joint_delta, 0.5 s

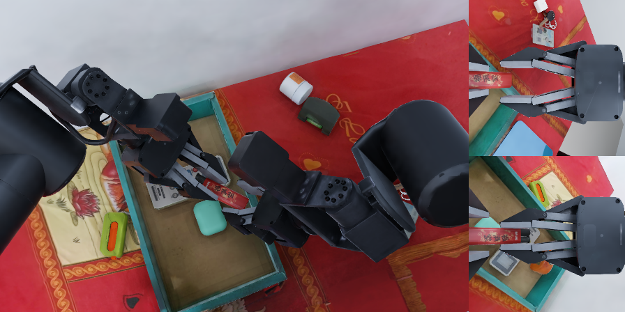R joints -25 -43 45 -135 -84 63 -46, 323 -24 159, 45 46 -77, 71 -71 -1, 37. L joints -53 31 -68 -79 16 -6 -86, 360 10 155, -55 -55 -63, -71 71 0, 20. Camera 145 44 840, 34 -11 -94, -30 -95 0

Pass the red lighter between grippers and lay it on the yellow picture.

R602349377437363410444507 L532643530353510573651489
